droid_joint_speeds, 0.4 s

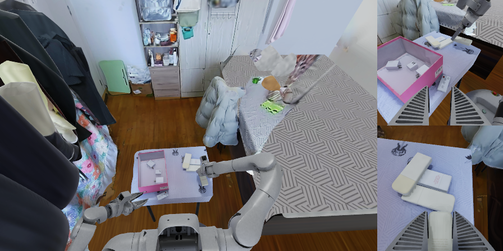R joints 61 -44 -146 -118 133 -2 -38, 543 -152 59, 46 9 -88, 21 -98 1, 49. L joints 112 37 -48 -149 -30 38 -47, 315 229 162, 52 -56 -64, -73 -68 0, 45. Camera -120 -16 1281, 68 -4 -73, -4 -100 1

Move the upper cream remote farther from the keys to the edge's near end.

[-0.05, -0.19, -0.18, -0.05, -0.51, -0.10, 0.26, 0.69, 0.00, 0.00, 0.00, 0.00, 0.00, 0.00, 0.00, 0.62]
